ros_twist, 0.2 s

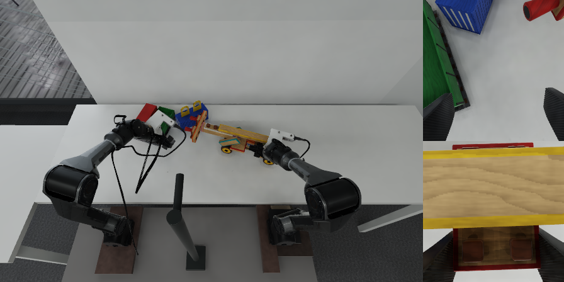R 283 -277 81, 46 -15 -88, -30 -95 1, 63. L 342 155 121, 43 -31 -85, -61 -79 -2, 79. Camera -175 -37 889, 54 0 -84, 0 -100 0

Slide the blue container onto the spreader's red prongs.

right_twist: {linear: {x: 0.000, y: 0.000, z: 0.000}, angular: {x: 0.00, y: 0.00, z: 0.00}}
right_gripper: {position: 0.021}
left_twist: {linear: {x: 0.143, y: -0.031, z: -0.002}, angular: {x: 0.00, y: 0.04, z: -0.38}}
left_gripper: {position: 0.080}
